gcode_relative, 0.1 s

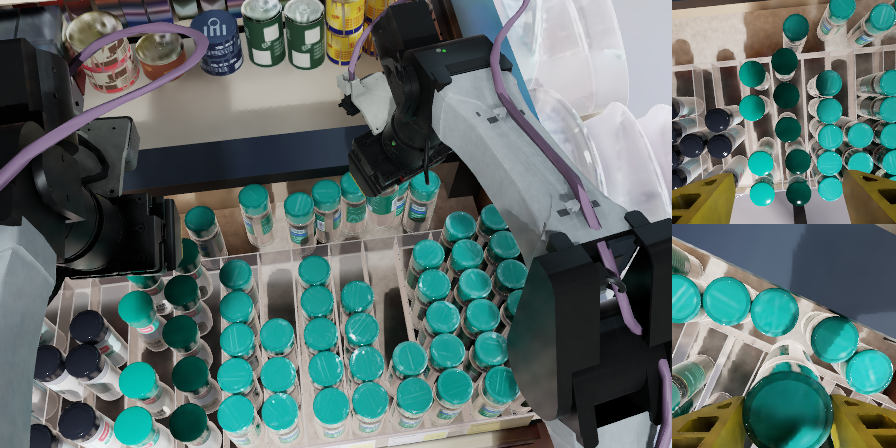R 526 -77 196, 28 14 -95, 44 -90 0, 41. L 385 197 328, 37 -3 -93, -6 -100 1, 56. Camera 106 43 801, 50 -7 -86, -14 -99 0

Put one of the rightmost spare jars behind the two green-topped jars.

T1 G91 G1 X-5.5 Y0.1 Z6.5 A0.2 B0.0 C4.0 S27.6
T2 G91 G1 X8.5 Y-1.8 Z-6.9 A-0.1 B0.3 C0.0 S55.4
